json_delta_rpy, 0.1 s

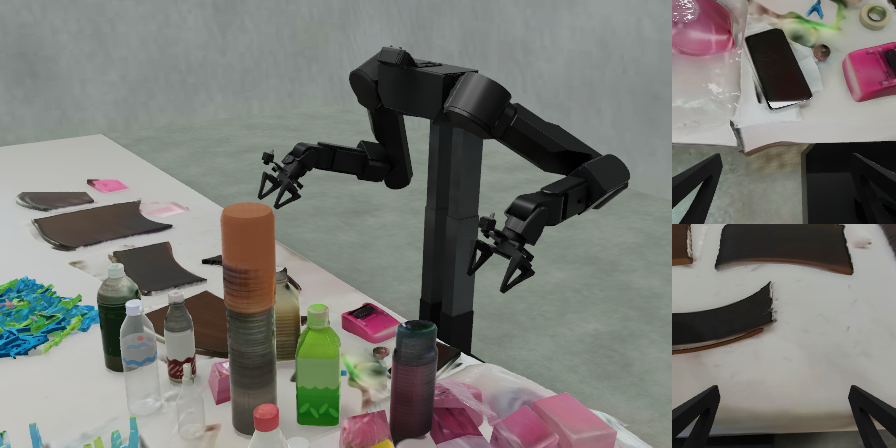R 381 -350 139, 71 0 -70, -1 -100 0, 99. L 261 420 158, 64 0 -77, 0 -100 0, 99. Base. Camera 1284 1456 800, -50 -80 -34, -85 53 0

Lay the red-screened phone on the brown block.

{"base": {"forward": 4.9, "left": 1.3, "turn_left": 0.0}}
